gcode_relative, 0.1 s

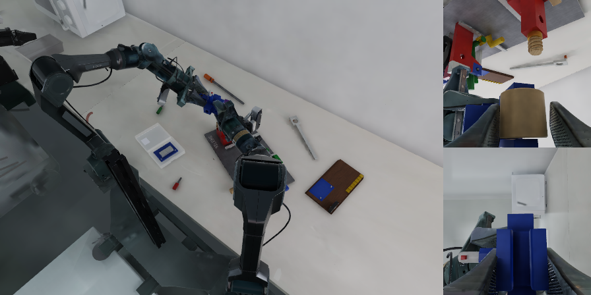R 321 82 224, 31 95 -1, 0 -1 -100, 34. L 318 145 229, 41 -62 -68, 82 57 -3, 41. Camera -153 -356 907, 44 39 -81, 67 -75 0

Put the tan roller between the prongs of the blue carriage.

T1 G91 G1 X0.0 Y0.0 Z0.0 A0.0 B0.0 C0.0 S0.0
T2 G91 G1 X-2.8 Y5.4 Z6.1 A0.0 B0.0 C0.0 S40.4
